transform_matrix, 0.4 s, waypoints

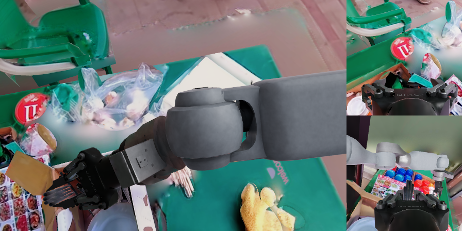R 335 265 496, 6 81 -58, 90 21 38, 24. L 666 567 158, 49 -31 -81, -50 -87 3, 102. Camera 163 106 1020, 46 -11 -88, -23 -97 0
right matrix: -0.426 0.903 0.057 0.335 0.543 0.205 0.814 0.265 0.723 0.378 -0.578 0.496; gripper: 0.024
left matrix: 0.713 -0.500 0.492 0.666 -0.390 -0.866 -0.313 0.567 0.582 0.031 -0.812 0.158; gripper: 0.102

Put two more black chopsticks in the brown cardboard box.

right matrix: -0.095 0.995 -0.002 0.372 0.616 0.060 0.786 0.293 0.782 0.073 -0.618 0.339; gripper: 0.020
